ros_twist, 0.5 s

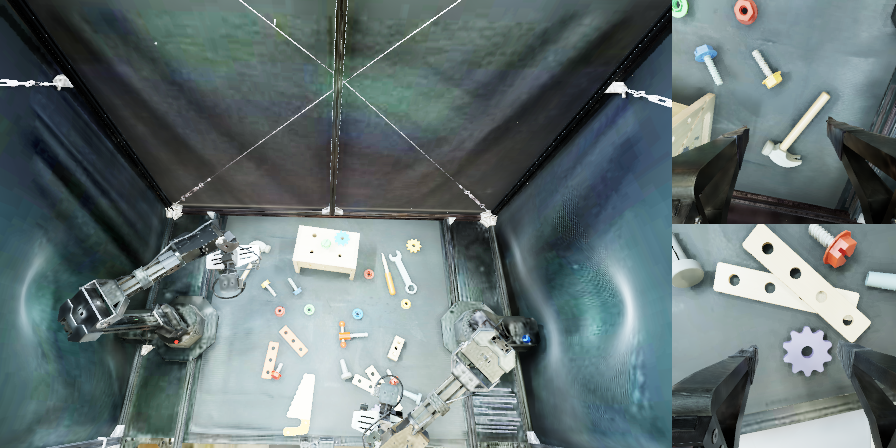R -226 -143 65, 40 -7 -91, -18 -98 0, 59. L 148 259 176, -10 -15 -98, -18 97 -13, 59. Camera -209 10 1240, 44 -2 -90, 1 -100 3

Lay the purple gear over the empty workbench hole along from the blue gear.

right_twist: {linear: {x: -0.012, y: -0.002, z: -0.001}, angular: {x: -0.01, y: 0.00, z: -0.01}}
right_gripper: {position: 0.059}
left_twist: {linear: {x: 0.001, y: 0.000, z: 0.000}, angular: {x: 0.00, y: 0.00, z: 0.00}}
left_gripper: {position: 0.059}
